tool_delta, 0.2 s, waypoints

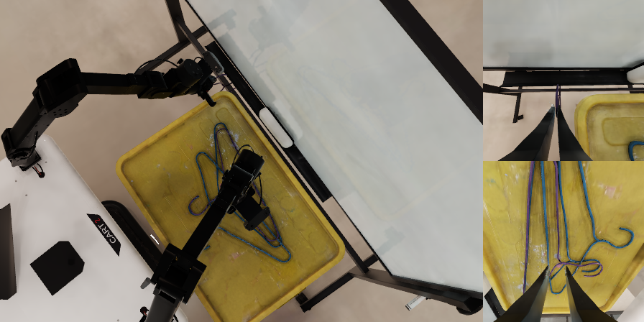R -19 1282 175, -2 100 -3, -75 -3 -66, 25. L -85 1328 534, 56 73 39, 57 0 -82, 5. Camera 1304, 0 98 21, 100 0 0

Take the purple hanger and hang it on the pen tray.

R500500500500500500501 L514501517501501500495
